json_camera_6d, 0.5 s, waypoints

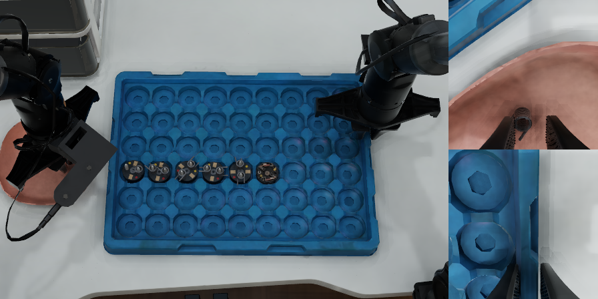R 203 -30 1041, 0 39 92, 100 1 0, 12. L -223 14 1025, 0 41 91, -57 75 -34, 18. Camera 970, 0 -40 -91
{"right": {"position": [0.203, -0.030, 1.041], "rotation": [0.010, -0.919, 0.395, 1.000, 0.010, 0.000], "gripper": 0.012}, "left": {"position": [-0.223, 0.014, 1.025], "rotation": [0.825, 0.516, -0.232, -0.566, 0.751, -0.340], "gripper": 0.018}}

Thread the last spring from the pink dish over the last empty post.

{"right": {"position": [0.203, -0.030, 1.041], "rotation": [0.010, -0.918, 0.396, 1.000, 0.010, -0.001], "gripper": 0.000}, "left": {"position": [-0.222, 0.015, 1.034], "rotation": [0.830, 0.510, -0.225, -0.558, 0.763, -0.326], "gripper": 0.017}}
